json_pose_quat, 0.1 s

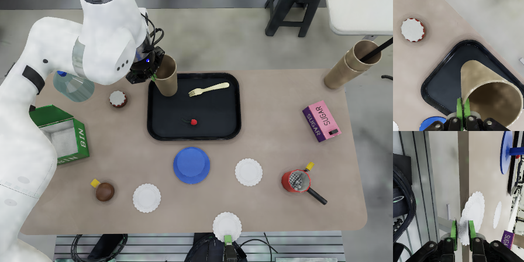R 161 -112 4, 83 1 -55, 55 0 83, 20. L 660 122 204, 5 -6 -100, 71 -70 8, 4. Camera 314 -17 875, 25 1 -97, -1 -100 -1
{"right": {"position": [0.161, -0.112, 0.004], "rotation": [0.331, 0.620, 0.626, 0.337], "gripper": 0.020}, "left": {"position": [0.660, 0.122, 0.204], "rotation": [0.038, 0.923, 0.383, 0.014], "gripper": 0.004}}

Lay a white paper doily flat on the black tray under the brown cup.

{"right": {"rotation": [0.330, 0.621, 0.626, 0.337], "gripper": 0.018}, "left": {"position": [0.661, 0.124, 0.205], "rotation": [0.038, 0.922, 0.384, 0.015], "gripper": 0.000}}
